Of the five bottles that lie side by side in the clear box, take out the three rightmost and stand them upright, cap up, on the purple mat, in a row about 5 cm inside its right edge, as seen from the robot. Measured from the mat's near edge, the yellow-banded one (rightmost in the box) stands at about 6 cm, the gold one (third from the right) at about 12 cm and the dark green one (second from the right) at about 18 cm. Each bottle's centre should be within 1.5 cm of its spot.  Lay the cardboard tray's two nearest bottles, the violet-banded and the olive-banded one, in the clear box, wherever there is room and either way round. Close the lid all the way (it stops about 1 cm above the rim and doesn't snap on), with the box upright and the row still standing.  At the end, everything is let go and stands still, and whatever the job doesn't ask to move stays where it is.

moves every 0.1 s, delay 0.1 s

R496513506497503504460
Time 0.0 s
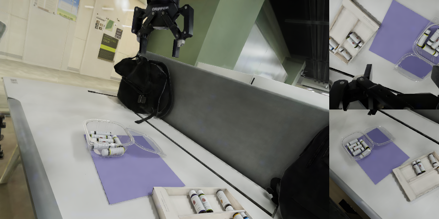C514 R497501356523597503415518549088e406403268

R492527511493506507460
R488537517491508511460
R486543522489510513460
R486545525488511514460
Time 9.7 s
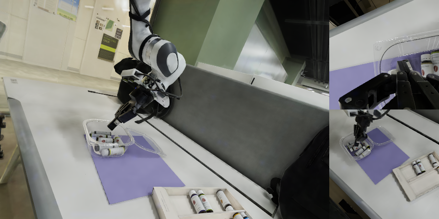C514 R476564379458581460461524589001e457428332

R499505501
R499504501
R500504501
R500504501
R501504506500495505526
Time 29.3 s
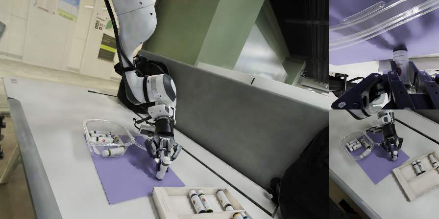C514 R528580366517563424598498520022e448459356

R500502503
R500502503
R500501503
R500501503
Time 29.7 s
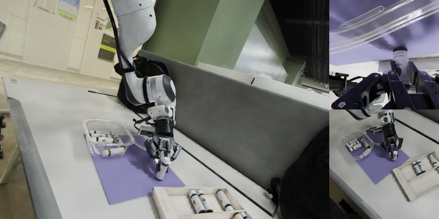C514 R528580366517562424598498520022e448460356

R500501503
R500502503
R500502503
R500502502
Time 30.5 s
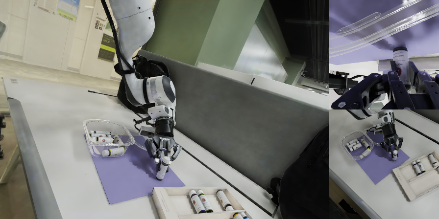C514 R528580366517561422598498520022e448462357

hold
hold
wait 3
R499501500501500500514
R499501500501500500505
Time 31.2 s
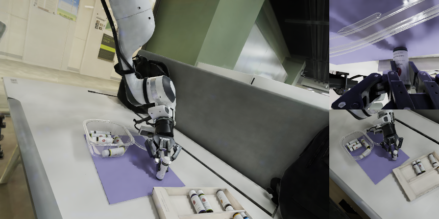C514 R528580366517561422598499520022e448462357

R499501500501500500505
R500498497
R501494496
R501492497
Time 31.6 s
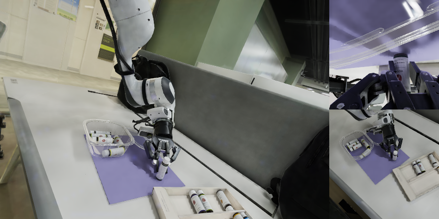C514 R528583367517563424598499520026e448463357

R501492497
R501492497
R501492497
R501492497
R500493497
R499490501
R498488505
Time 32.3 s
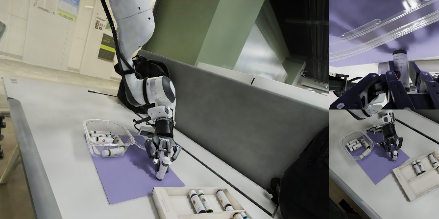C514 R528581367517562423598498520026e448462357

R496479513498496501500
R494471520497492502500
R491471522496485504500
R489475522495479506500
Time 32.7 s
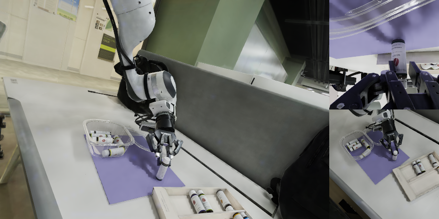C514 R528575369519561423597500524026e446459357

R486481517494476507500
R483486512494475507500
R482490510495474508500
R481492508495473508500
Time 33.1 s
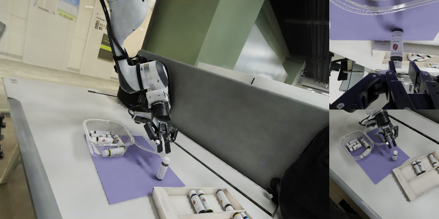C514 R525568375533557425589507544026e440454356

R479493507495473509500
R478494506496473509500
R476495506496473509500
R475495505496474509500
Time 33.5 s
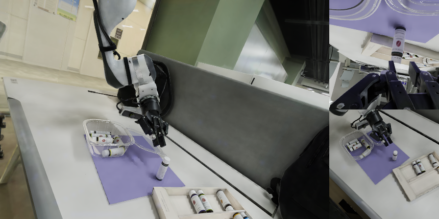C514 R520565377548555431574517565026e433446355

R474496504496474509500
R474496504496474510500
R474497504496474510500
R474498504496474510500
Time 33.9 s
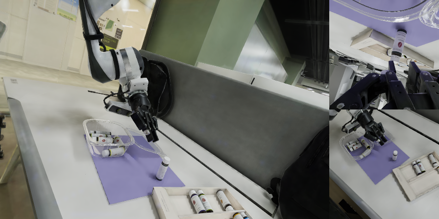C514 R514563379560555442554526580026e427438351

R474498503495474510500
R474499503495474509500
R474500503495474509500
R474500503495474509500
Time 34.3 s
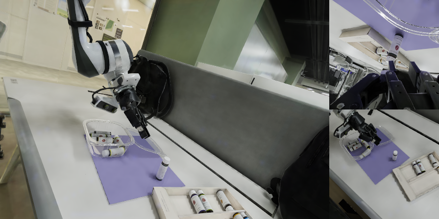C514 R507563380569556455529535589026e423431346

R475500503495474509500
R476500503495474509500
R477500502495474509500
R477501502495475509500
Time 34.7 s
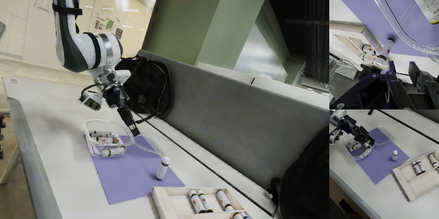C514 R499564381575560471502541591026e420426342

R478501502495475509500
R478502502495475509500
R486500502496482507500
R488501501496484506500
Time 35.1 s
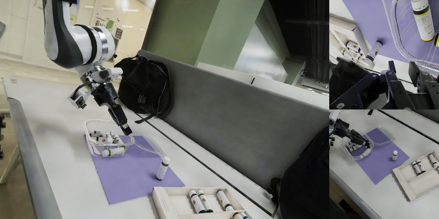C514 R492565381575564487476545586026e420421337

R490502503497485505500
R491503504497485505500
R494502504498489504500
R497502504498490503500
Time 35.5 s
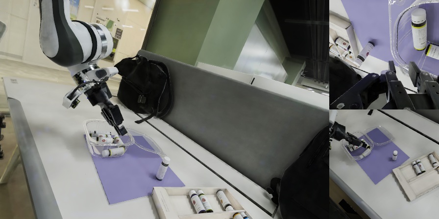C514 R488567380573568495461547579026e420419335

R498503505498490503500
R499505505498489503500
R499506505498489503500
R500505504499491503500
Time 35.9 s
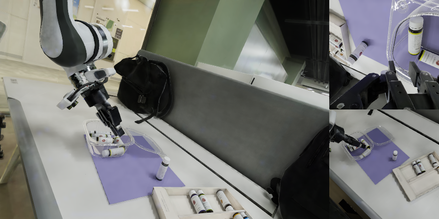C514 R486568380571570501451548573026e420419334

R502503504500495502500
R504502504
R505501505
R505500505
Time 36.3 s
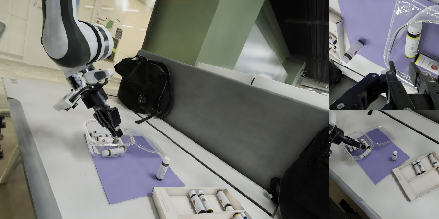C514 R485569380570571505446549568026e420419334

R505500505
R505500505
R505500505
R504500505
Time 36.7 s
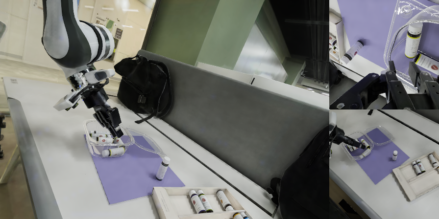C514 R486569380569572505446548569026e421419334

R502500505
R501501504
R500502503
R500503501
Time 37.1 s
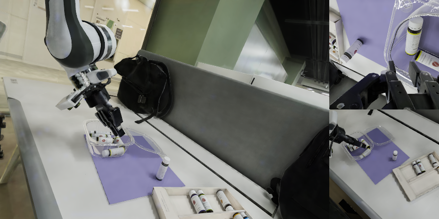C514 R486569381569572505446547570026e421419334

R500503500
R501502499
hold
hold
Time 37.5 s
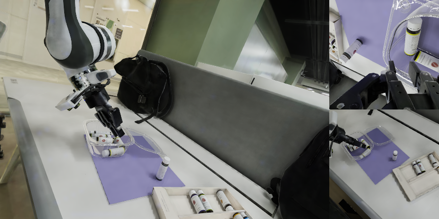C514 R486569381570572505446547569026e420419335

hold
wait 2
R500512500500501501500
R501521500501502501500
R501526500501503501500
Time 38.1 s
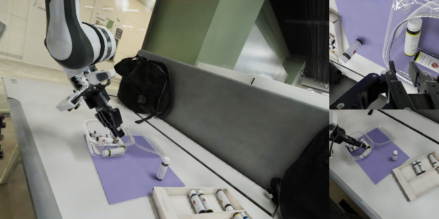C514 R486570381569572505446547570026e420420336

R502529500
R501527501
R500524502
R500518502
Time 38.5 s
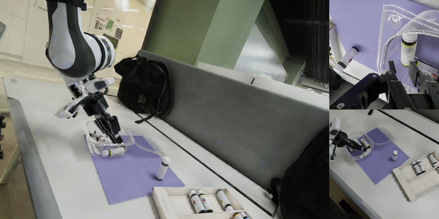C514 R487576381570572504448547571026e419425341

R500515502
R500513502
R499512501
R499513501
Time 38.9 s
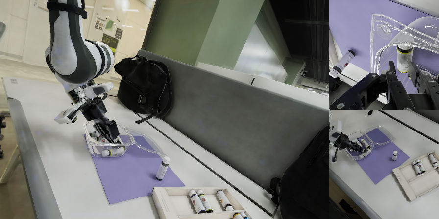C514 R487580381570571504448547571026e418428344

R499513501
R499512501
R499510501
R498507500
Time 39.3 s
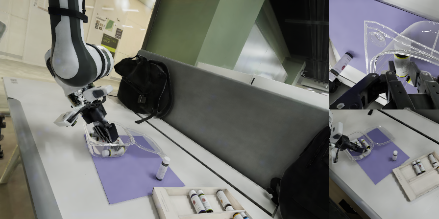C514 R487583381570571504448547571026e418430346

R498505500
R498504500
R498503500
R498503500
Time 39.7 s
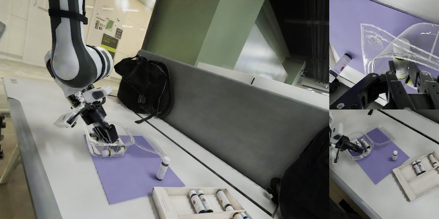C514 R487583381570571504448547571026e418431346

R499503500
R499502500
hold
hold
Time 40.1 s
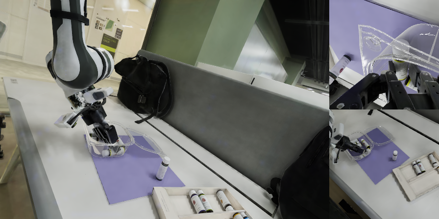C514 R487584381569572504448546572027e420431346

hold
hold
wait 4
R498501500500500500474
R498501500500500500474
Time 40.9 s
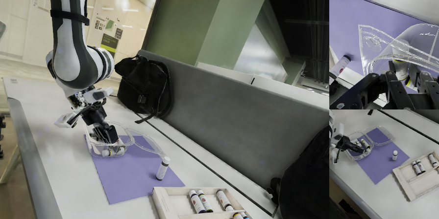C514 R487584381569572504448546572025e420431346

R498501500500500500477
R498500500500500500478
R498500500500500500478
R498500500
R498500500
R498500500
R498500500
R496494499
R493488498
R487469496498498501490
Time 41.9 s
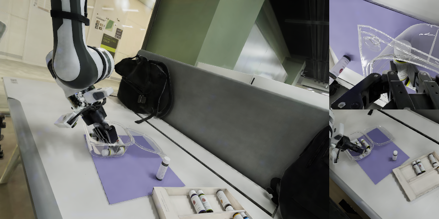C514 R487584382569572504447546572022e420430346

R482451493495496501490
R487440490489491503490
R492436488484487504490
R498439483481484505490
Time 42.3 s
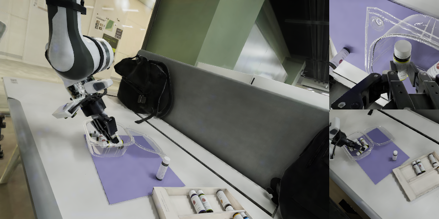C514 R483576384567574505442548566022e421424340

R503444478478483505490
R507451473477483505490
R508456471476484505490
R510464467475484505490
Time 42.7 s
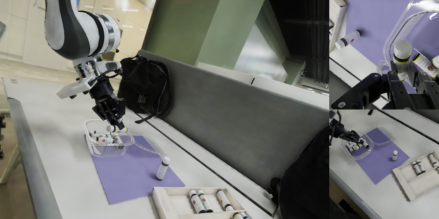C514 R484563382563578502430555545022e425414327

R512470464475484505490
R514481461474484506490
R514489460474485506490
R514497461473485506490
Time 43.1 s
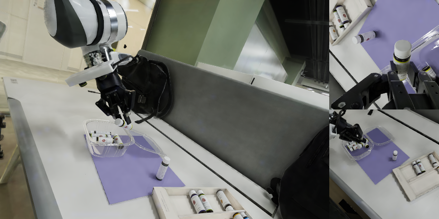C514 R489556375560580494422560519022e428409318

R514503463473485505490
R513507466473486505490
R512511468473486505490
R512515471473487504490
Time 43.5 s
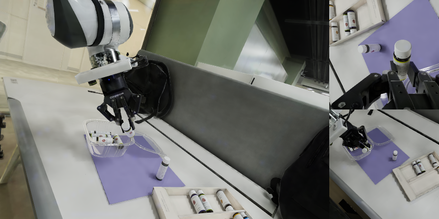C514 R494557367558580484419558492022e430409318

R512517474472487504490
R513518478472487504490
R513518481472487504490
R513519483472488504490
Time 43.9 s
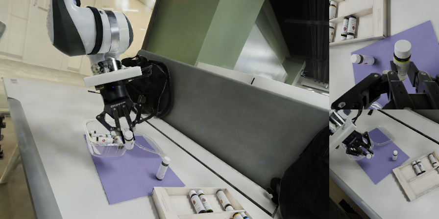C514 R497561359558577472420549466022e430412323

R513519483471488504490
R513520484471489504490
R512520485471489504490
R511520487471489504490
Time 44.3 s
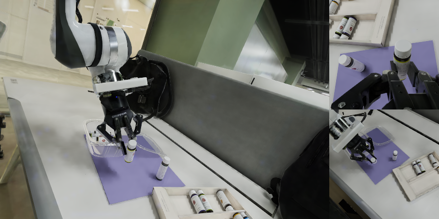C514 R500567355560570461424534445022e431418332

R510520488471489504490
R508520491476492503490
R506518493481495502490
R505515495485497501490
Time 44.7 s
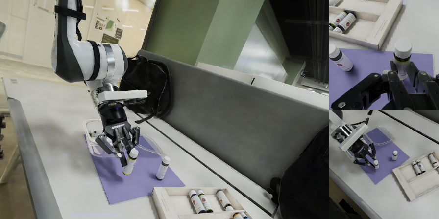C514 R502574352563562453430517430022e431426341

R504511496488498501490
R504508496490499501490
R503504496492500501490
R503503496493501501490
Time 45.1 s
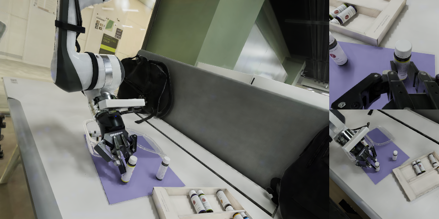C514 R502579352564558450434509426022e431432346

R502503496495502500490
R501503496496502500490
R501502496497502500490
R500502495497502501490
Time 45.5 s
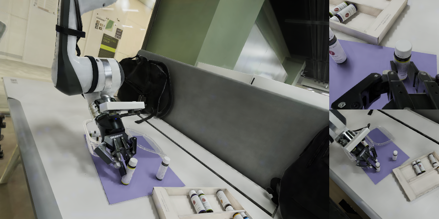C514 R503580352565557449434507425022e432434348

R500501495497502501490
R500501495497502501490
R500501495497502501490
R500501495497502501490
R500501495498502500490
R500501496
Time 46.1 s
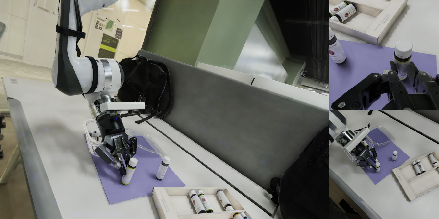C514 R503580352564556448434506425022e432434348

R500501496
R500501497
R500501498
hold
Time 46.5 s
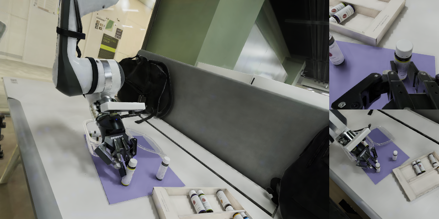C514 R503580351563556446433505426022e432435348

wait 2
R499501499500500500514
R499501500500500500508
R499501500500500501508
R500499502
